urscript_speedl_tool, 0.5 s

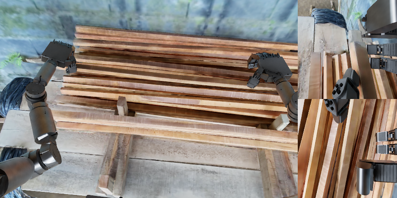R 479 811 602, -15 98 11, -45 3 -89, 84, tips -59 -47 147, -84 -141 146, -61 -162 144, -6 -90 64. L -388 826 675, -7 99 -9, -33 6 94, 29, tips -56 89 122, -62 129 122, -34 142 123, -11 105 32. Camera 1041, 0 86 51, 100 0 0

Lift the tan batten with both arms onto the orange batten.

speedl(in_tool([0.001, -0.003, 0.015, 0.00, -0.02, 0.00]), a=5) # right
rq_move(101) # right
set_thumb([0.000, -0.011, -0.005]) # right
set_index([0.010, 0.016, -0.004]) # right
set_middle([0.010, 0.017, -0.003]) # right
set_ring([0.000, 0.000, 0.000]) # right
speedl(in_tool([0.011, -0.024, -0.047, -0.12, -0.01, -0.03]), a=5) # left
rq_move(255) # left
set_thumb([0.000, 0.000, 0.000]) # left
set_index([0.000, 0.000, 0.000]) # left
set_middle([0.000, 0.000, 0.000]) # left
set_ring([0.000, 0.000, 0.000]) # left
